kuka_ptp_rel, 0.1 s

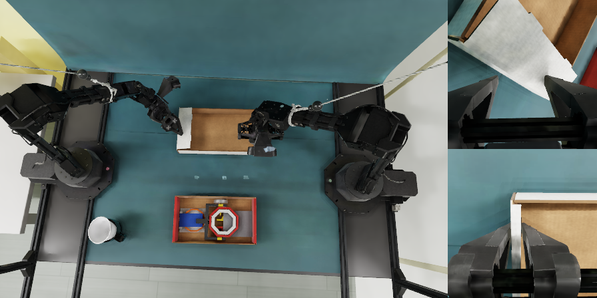R joints -27 17 21 13 59 -126, 129 -134 23, -21 -2 -98, -3 100 -1, 8. L joints 49 9 40 -59 51 47, 159 155 48, -35 -58 -74, -57 -50 65, 53. Camera -151 -23 1026, 24 1 -97, 5 -100 0

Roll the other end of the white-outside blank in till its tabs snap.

R: GRIP(0.4)
L: PTP_REL {A1 -0.91, A2 -0.80, A3 0.87, A4 -0.67, A5 -2.24, A6 -3.25}
L: GRIP(48.6)
